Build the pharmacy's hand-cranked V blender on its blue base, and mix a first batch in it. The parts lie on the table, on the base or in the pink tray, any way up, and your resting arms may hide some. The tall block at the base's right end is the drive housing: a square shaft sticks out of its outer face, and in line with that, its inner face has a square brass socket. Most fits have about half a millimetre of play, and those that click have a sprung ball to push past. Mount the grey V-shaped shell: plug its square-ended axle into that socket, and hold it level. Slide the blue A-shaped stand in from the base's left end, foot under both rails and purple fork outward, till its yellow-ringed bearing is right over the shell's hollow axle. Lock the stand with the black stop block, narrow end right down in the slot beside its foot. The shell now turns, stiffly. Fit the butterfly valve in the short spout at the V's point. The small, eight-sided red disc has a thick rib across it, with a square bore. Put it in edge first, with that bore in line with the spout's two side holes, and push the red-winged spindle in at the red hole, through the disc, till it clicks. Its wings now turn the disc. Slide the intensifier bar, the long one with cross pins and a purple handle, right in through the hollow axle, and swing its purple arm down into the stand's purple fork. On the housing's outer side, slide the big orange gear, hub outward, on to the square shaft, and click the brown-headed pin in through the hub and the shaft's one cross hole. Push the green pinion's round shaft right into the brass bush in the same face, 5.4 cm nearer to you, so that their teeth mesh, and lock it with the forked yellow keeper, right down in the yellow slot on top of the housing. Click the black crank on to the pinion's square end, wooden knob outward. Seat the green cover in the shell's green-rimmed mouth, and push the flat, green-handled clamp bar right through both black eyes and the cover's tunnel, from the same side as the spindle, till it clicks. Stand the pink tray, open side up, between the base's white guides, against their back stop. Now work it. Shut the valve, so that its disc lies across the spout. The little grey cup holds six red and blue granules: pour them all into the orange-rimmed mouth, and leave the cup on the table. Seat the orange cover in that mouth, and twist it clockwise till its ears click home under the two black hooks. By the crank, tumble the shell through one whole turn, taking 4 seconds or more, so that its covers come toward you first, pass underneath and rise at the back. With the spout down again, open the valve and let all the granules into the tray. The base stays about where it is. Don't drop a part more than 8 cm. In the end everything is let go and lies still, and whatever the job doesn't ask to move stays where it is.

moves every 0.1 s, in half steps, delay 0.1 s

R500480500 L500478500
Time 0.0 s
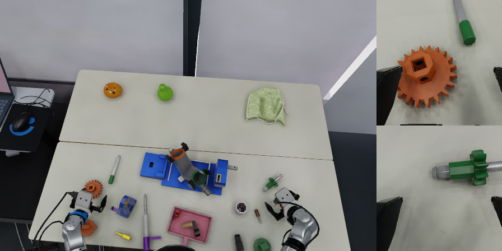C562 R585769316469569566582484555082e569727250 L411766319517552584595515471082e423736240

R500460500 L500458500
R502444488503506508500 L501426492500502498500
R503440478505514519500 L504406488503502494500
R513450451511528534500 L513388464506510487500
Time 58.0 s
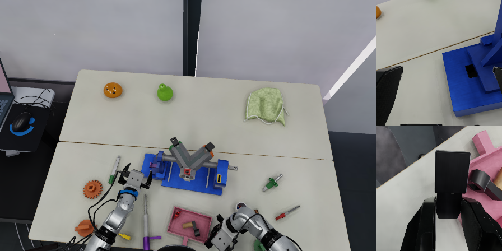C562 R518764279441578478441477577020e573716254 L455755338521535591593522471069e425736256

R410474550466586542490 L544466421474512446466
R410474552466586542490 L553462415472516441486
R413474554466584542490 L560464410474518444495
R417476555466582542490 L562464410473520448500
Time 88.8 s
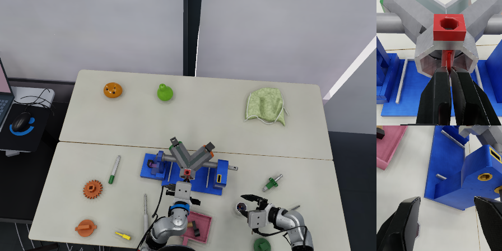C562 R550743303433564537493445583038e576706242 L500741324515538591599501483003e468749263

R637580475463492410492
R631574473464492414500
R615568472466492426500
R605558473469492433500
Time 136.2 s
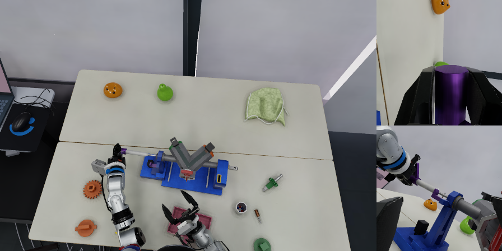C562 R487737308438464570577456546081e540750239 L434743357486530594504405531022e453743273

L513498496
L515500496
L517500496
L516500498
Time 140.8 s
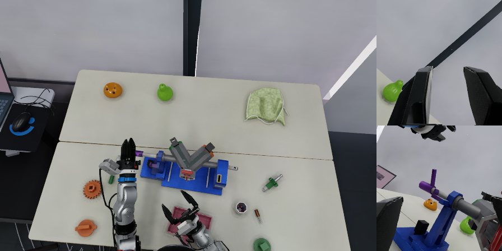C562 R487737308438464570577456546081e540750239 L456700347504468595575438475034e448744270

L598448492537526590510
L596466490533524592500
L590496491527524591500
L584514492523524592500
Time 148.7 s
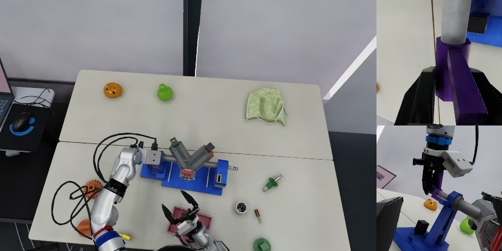C562 R487737308438464570577456546081e540750239 L457745349506591542486542410022e439708287

L515498496498502500490
L517498496
L519498497500504498490
L519498497
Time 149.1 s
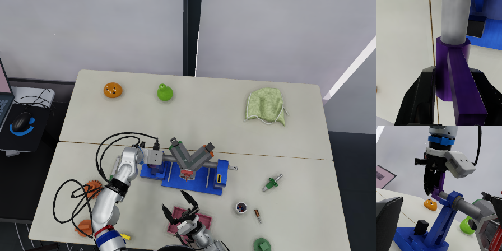C562 R487737308438464570577456546081e540750239 L457745349505591541486541410022e440707287

L523498497
L529498496
L531498496
L535498495
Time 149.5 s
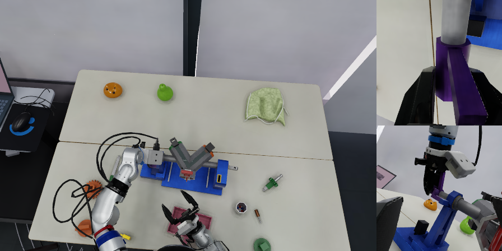C562 R487737308438464570577456546081e540750239 L457745349504591541487542410022e440707287

L500500500500500500490
hold
L506500499
L504500499
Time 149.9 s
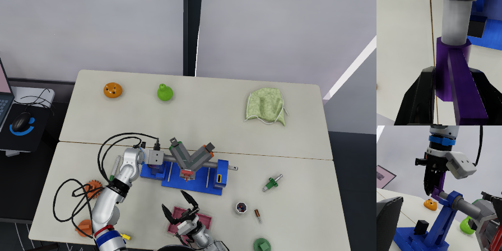C562 R487737308438464570577456546081e540750239 L458745349504591542487542410022e440707288

L504500499
L504500499
L504500501
L510500499498504500490
L516500498
L523498497500506498490
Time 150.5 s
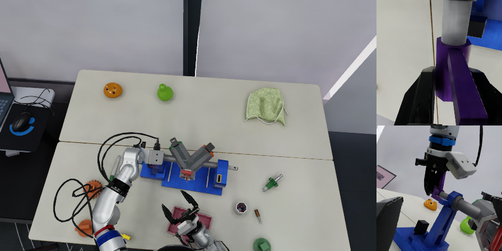C562 R487737308438464570577456546081e540750239 L458745349504591541487541410022e440707288

L523498497500506498490
L527498496500506498490
L525498496
L525498496
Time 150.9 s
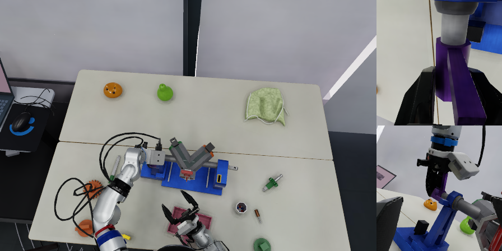C562 R487737308438464570577456546081e540750239 L459745349504591541487541410022e441707288

L527500498
L529498498
L535498497498506498490
L537498495500506498490
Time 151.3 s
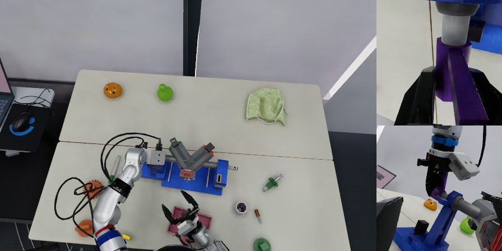C562 R487737308438464570577456546081e540750239 L461745348503591541487541410022e441707288

L539498494500506498490
L529498496
L518500499500504498490
L518498499
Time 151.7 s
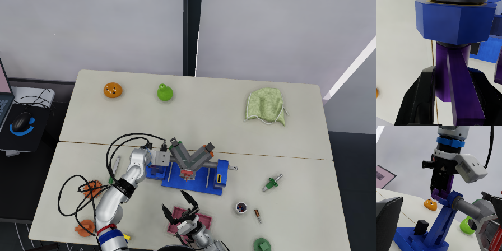C562 R487737308438464570577456546081e540750239 L464745348504591541486541410022e442708289

L516496498500506498490
L516498498
L519498497
L519498497
L519496497
L519498497
L518498499
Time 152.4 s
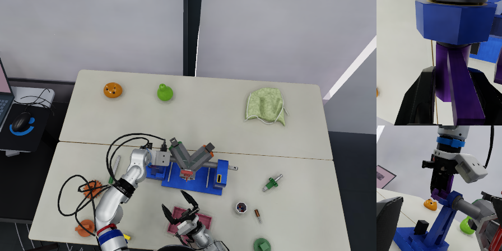C562 R487737308438464570577456546081e540750239 L464745348504591541487541410022e441708288

L518498499
L518498499
L519498497
L519498497
L512496502521502495490
L503496505542500492490
L509494505558502490490
L512492504560500490490
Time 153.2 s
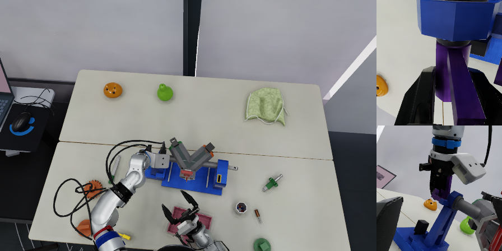C562 R487737308438464570577456546081e540750239 L463745349507581558488559420022e437711285

L514490502560502490490
L514490502562502489490
L514490502562504489490
L514488502562504489490
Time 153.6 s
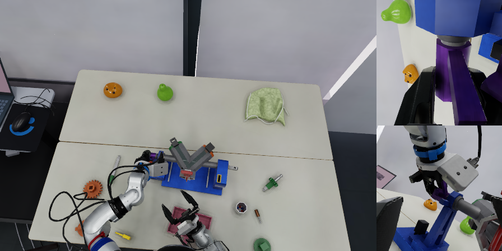C562 R487737308438464570577456546081e540750239 L463743350510550586493587451022e431720278

L514488500560504490490
L512490498560504490490
L512490498560504490490
L514492498562504489490
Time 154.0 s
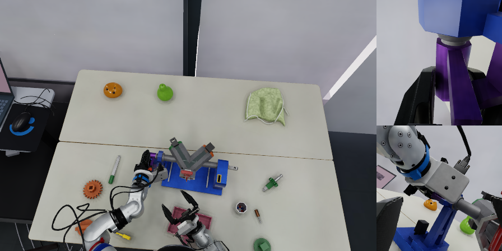C562 R487737308438464570577456546081e540750239 L463742350511520597497598480023e430728274

L515496496540504492490e519546479
L517500496519506495490e512528488
L515500494504506499490
L515502494
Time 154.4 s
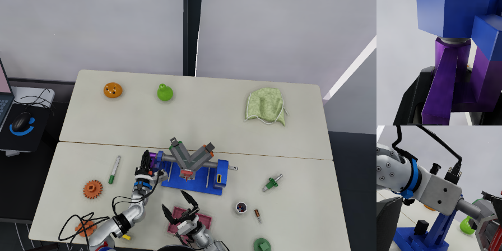C562 R487737308438464570577456546081e540750239 L463742351511503599500600497023e432733271

L515502494
L517502494
L517502494
L515502494
L515500496500510498490
L514500498498514498490
L514500498502512498490
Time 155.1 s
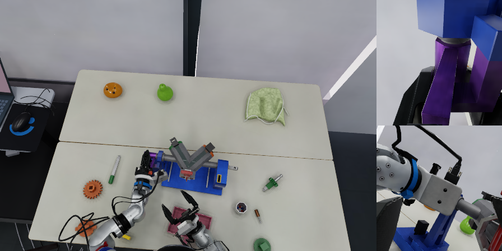C562 R487737308438464570577456546081e540750239 L464742351514504599500600496023e432734270

L510498497508508497490
L510496497513504496490
L510498497513504496490
L511498495508504497490
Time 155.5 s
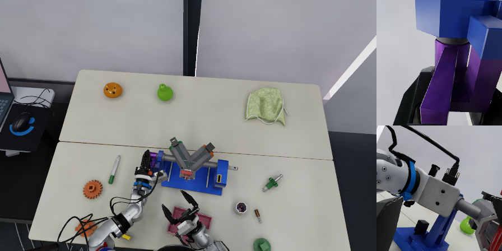C562 R487737308438464570577456546081e540750239 L464742351515498599501600502023e432734270

L511498495504504499490
L511498495
L511500495
L511498495
L511498495
L511500495
L511500495
L511498495510506501490
L511496494518506503490
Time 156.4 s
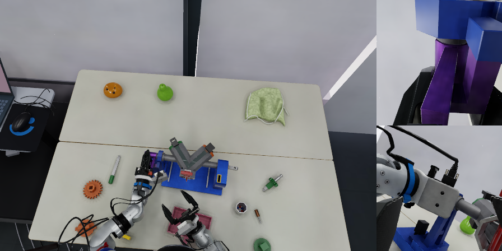C562 R487737308438464570577456546081e540750239 L464741351515496599502600504023e433735270

L511496494524506501490
L511496494524504501490
L509496493522504501490
L509498493518506501490
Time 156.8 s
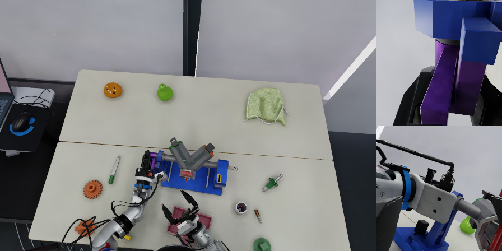C562 R487737308438464570577456546081e540750239 L464741351515483597502599517023e434737270

L509500493510506499490
L511500495506504501490
L511500495
L511502495
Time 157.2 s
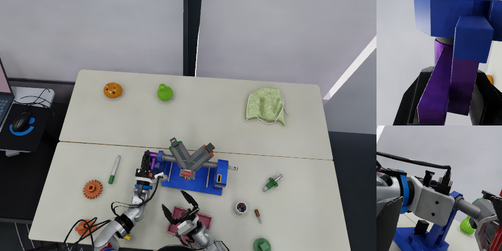C562 R487737308438464570577456546081e540750239 L464740351515479596502598521023e435737270

L511502495
L511500495
L511500495
L511500495
